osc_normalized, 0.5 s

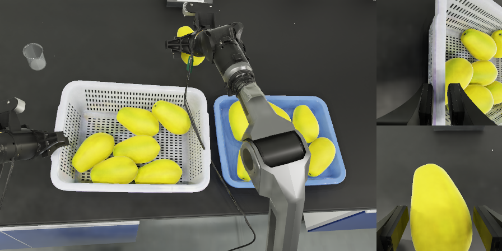R 560 -162 130, 59 7 -81, 11 -99 -1, 65. L 302 150 105, 39 -54 -75, -3 -82 57, 15. Camera -3 -1 859, 42 -17 -89, -6 -99 16

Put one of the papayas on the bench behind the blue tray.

[0.272, -0.272, -0.274, 0.038, -0.068, -0.195, 0.02, 0.000, 0.000, 0.000, 0.000, 0.000, 0.000, 1.00]
